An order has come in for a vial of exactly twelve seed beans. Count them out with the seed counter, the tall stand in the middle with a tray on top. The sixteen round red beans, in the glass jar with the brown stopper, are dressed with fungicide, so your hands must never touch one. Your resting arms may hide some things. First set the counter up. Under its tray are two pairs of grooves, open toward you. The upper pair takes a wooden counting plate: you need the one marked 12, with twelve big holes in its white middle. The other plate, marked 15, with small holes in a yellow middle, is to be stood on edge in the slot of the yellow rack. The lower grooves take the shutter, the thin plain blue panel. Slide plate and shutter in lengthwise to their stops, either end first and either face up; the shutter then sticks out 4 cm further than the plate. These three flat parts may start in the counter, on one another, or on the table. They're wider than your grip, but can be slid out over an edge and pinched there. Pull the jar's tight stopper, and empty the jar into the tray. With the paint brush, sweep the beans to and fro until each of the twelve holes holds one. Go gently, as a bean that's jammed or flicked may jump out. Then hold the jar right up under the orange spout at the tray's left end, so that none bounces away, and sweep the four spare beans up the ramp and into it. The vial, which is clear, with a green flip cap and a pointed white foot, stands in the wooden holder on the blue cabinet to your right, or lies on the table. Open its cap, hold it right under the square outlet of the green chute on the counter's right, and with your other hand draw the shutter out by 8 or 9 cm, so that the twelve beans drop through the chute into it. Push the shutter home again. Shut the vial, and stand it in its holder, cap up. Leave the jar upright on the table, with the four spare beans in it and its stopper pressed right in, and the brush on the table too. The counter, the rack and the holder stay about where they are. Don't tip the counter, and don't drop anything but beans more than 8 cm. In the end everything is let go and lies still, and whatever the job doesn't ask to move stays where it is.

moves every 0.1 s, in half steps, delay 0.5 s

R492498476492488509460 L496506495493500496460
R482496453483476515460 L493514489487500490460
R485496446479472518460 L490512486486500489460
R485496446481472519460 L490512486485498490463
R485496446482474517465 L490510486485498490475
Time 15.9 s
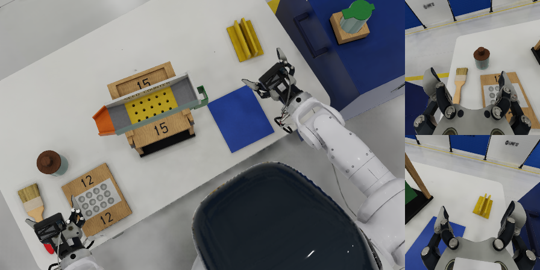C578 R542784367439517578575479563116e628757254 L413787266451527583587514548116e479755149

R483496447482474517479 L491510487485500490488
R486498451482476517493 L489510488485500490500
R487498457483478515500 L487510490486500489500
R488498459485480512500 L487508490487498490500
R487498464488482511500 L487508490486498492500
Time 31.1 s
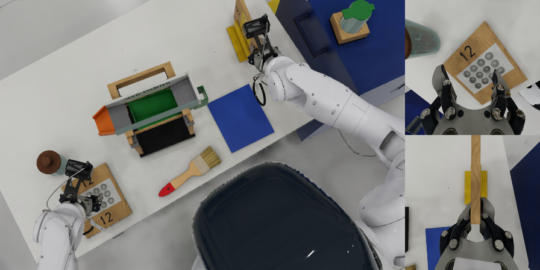C578 R545805385476571566593497537012e622747295 L425815274500592539599505487089e437739175

L461496525504478500500
L472498534506474499500
L477496537506476499500
L485496521503486499500
L491496518503488499500
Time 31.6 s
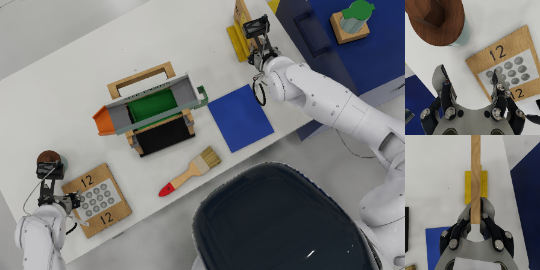C578 R545805385476571566593497537012e622748294 L410815276493591541600505506089e437740177

L490498520502488501500
L492498521502488501500
L492498516503490499500
L493498515503492499500
L492498516502490501500
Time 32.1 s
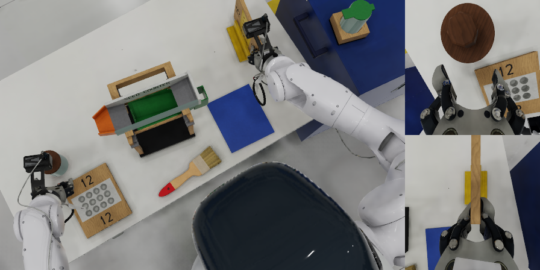C578 R545805385476571566593497537012e622748294 L405815284486590542597504524089e439742183

L493496519502490501500
L496496514501494498500
L496496507
L494498501
hold
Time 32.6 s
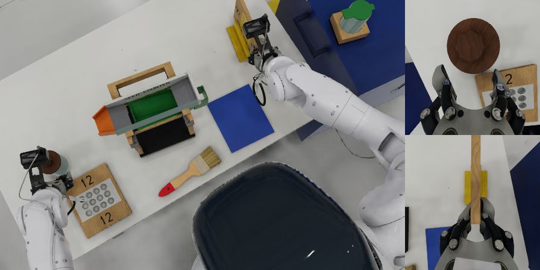C578 R545805385476571566593497537012e622748294 L403815288482589542594504533089e440743187

hold
L499496502
hold
hold
hold
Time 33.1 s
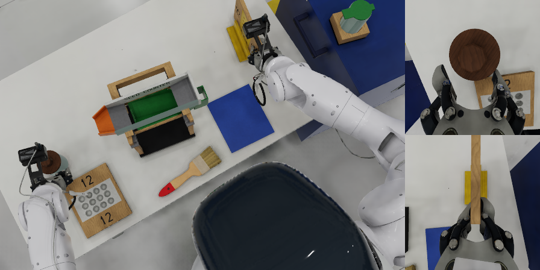C578 R545805385476571566593497537012e622748294 L403815290481589541594504535089e441744189

R500500500500500500525 L500520500
R500500500500500500525 L500542500502498501500
R500502500500500500521 L504546493
R501502498500500500505 L508538486
R508482479 L511522479
R517460458 L517512473
R514466466 L511504479
R511494467495494492540 L517502468
R515514457491490485540 L526504450
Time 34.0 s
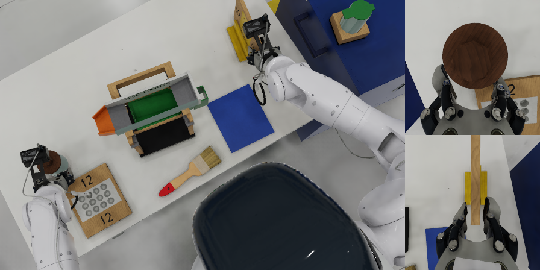C578 R545804386476571566593497537036e623747294 L403821290480588543593503536089e442745189

R504534453487486480540e499498502 L535508437
R488552455485484479523e480510506 L538510432
R485536472490490489512 L526508455
R474530481491492492500 L520508468
R459538479487490487500 L518506471
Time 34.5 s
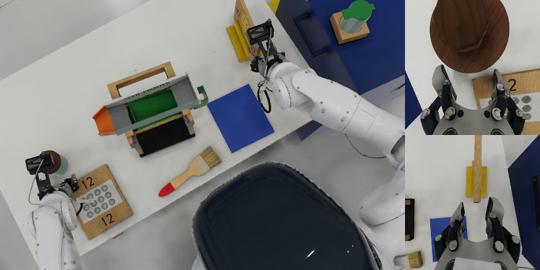C578 R547800376477574563591494540067e627745293 L407821283480588543593503536089e443746183

R457536478487490490500 L515508472
R462530488488490493500 L510510480
R470532495488490493500 L505508489
R471528498487492494500 L504506493
R481520500492496495500 L504506493
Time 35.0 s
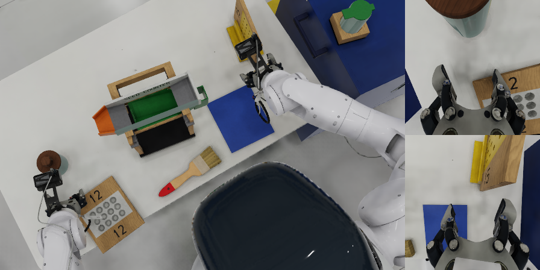C578 R542811368482583552585487550090e623746295 L412821274480588543593503536089e443745172

R490514508492496497500 L503508492
R495514511490494496500 L504506493
R500512514490496496500 L503506495
R497510512492496497500 L502504497
R498512511494496499500 L502504497
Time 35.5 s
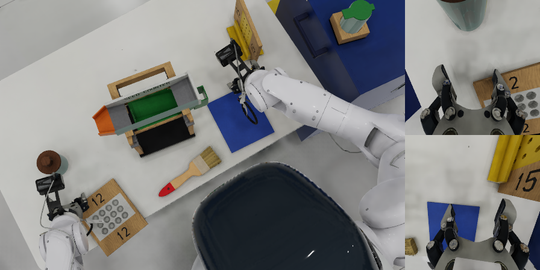C578 R534818367483589543581488558090e613748299 L413822272480588543593503536089e443744170

R496512510494496499500 L502504497
R498512511492496497500 L502504497
R499506506494498499500 L502504497
L502504497
L502504497
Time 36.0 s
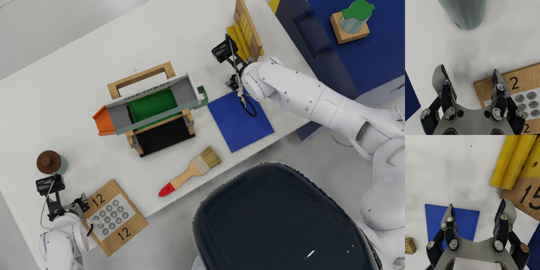C578 R533821370483592535577491563090e609747302 L413822272480588543593503536089e443744170

L502504497
L502504497
L501504498
L502504497
L502504497
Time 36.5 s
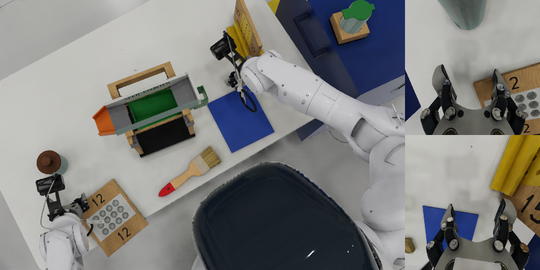C578 R532823371483593532576492564090e606747303 L413822272480588543593503536089e443744169

L502504497
L502504497
L501504498
L501504498
L502504497
L502504497
R500520500 L496476507
R499538497 L490448515
R504536493 L505434503508498495460
R506526490 L521430489516492489460
R506514494 L519456481511494490461
R508508491 L525470475512494489480
R511504486 L537472467515490483491
R515506483 L541478457513488482500
R521504478 L543480458515488483500
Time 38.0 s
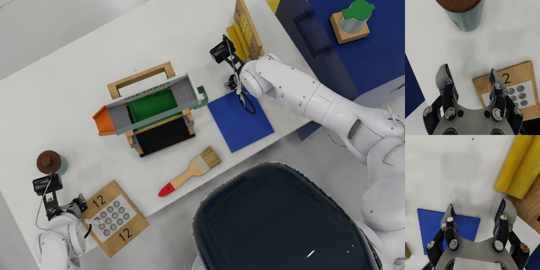C578 R532829370483593531576493564090e605748302 L416813270485589544592497538058e442741165

R524504473 L544482457516488482500
R525506471 L541486457515490483500
R529506461 L534488465514492485500
R537506452 L532492468513492487500
R539506449 L530494471513492487500e529488461
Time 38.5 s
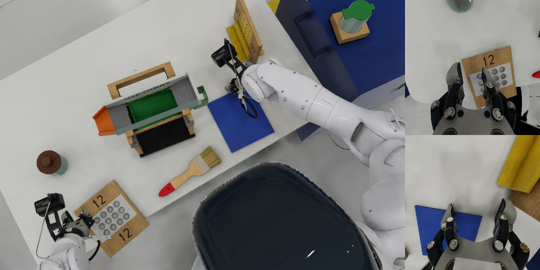C578 R534829367482593532576492564090e609749300 L426808260494585552587479545038e444734151

R537506452 L530496471513492487500e532492464
R530506460 L536500466517488485500
R525506468 L544506459519486481500
R518506478 L533506469514490485500
R512504489 L528510470514488485500
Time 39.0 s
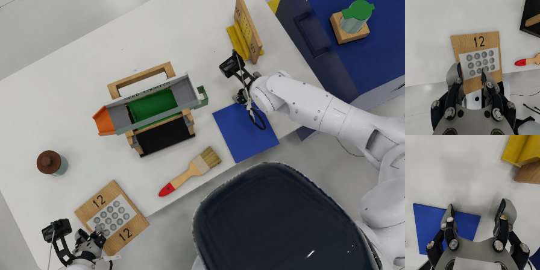C578 R540829358482593532576492564090e617748296 L435807249503580560578461548038e449727139

R508504495 L530512467520486484500
R507504497 L528518466514488485500
R507504497 L528520466517486485500
R507504497 L535520467524484480500
R507504497 L525520471514488485500
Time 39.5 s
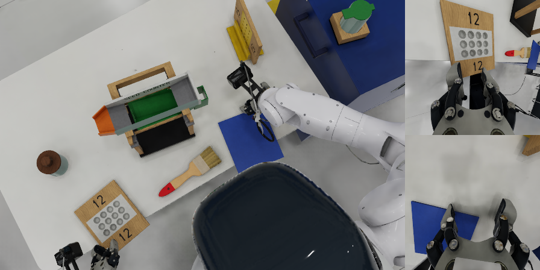C578 R544829352482593532576492565090e623747294 L444808240508570571567443548038e458726131

R504504498 L514518481514488485500
R504504498 L517512487524486480500
R504504498 L516520486525482475500
R504504498 L506518494526482476500
R504504498 L495510508528484478500
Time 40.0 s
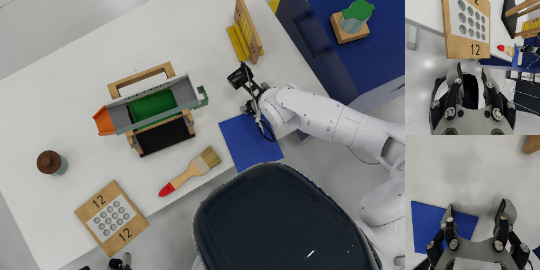C578 R544829352482593532576493564091e623747294 L453814229511558581551427546038e468728127

R504504498 L490510515525484478500
R504504498 L481506526527484479500
R504504498 L477504533528484478500
R504504498 L473502535526486481500
R504504498 L477500533521488485500
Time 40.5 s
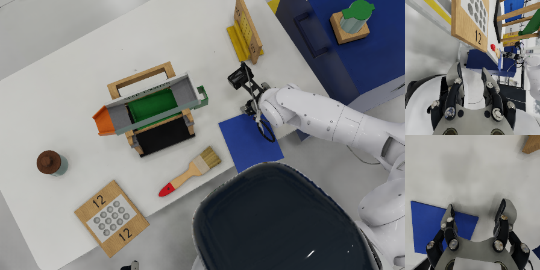C578 R544829352482593532576492564091e623747294 L456818224510536593528409532038e475736130

R504504498 L480500528517490487500e522540540
R502504497 L486498519511494493500e526528526
R502504497 L478494517510490495500
R504504498 L477494518513492494500
R504504498 L477494521514490492500e551540546
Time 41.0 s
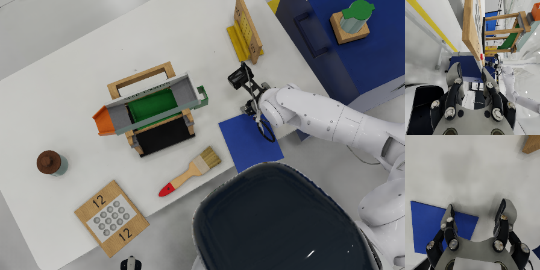C578 R544829352482593532576492564091e623747294 L452820228503513599506401513038e478747139

R502504497 L468494520514486492500
R502504497 L473494516511490493500
R504504498 L480494513507494497500
R504504498 L486494508e508508514
R502504497 L487494506e508506510
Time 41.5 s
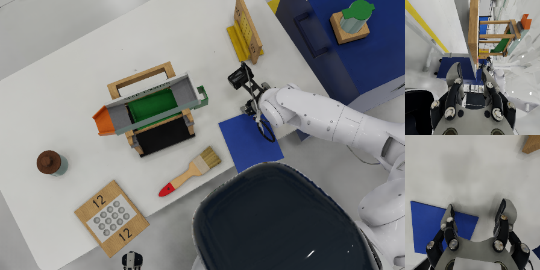C578 R544829352482593532576492564091e623747294 L451821230501504600497400504038e485754146

R502504497 L485494505
R504504498 L488496504
R504504498 L492496505
R502504497 L496498502
R502504497
